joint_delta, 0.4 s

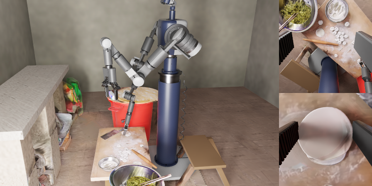R joints -64 105 25 -24 6 45 69, 365 -68 19, 24 -4 -97, -14 -99 0, 67. L joints -130 -105 89 -103 23 144 -32, 456 418 535, -5 2 -100, 66 -75 -5, 74. Camera 439 1839 1084, -10 -93 -34, -99 11 0

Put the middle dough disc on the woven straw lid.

R498482491459509523503498
